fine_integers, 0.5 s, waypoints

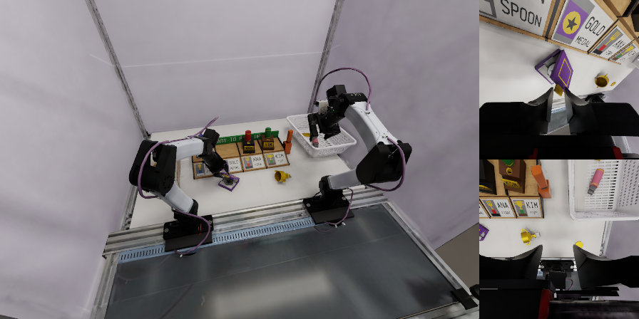R 210 -318 229, 56 0 -83, 1 -100 0, 70. L 203 125 84, 29 -34 -90, 34 -84 42, 25. Camera -432 176 756, 72 -14 -68, -19 -98 0
21005,-31790,22913,-30042,-99,-9181,6967,20277,12540,8371,26651,5569,3109,2482

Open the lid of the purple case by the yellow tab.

20997,-31789,22935,-30044,-100,-9174,7026,22787,10929,10227,28617,7461,4379,2365
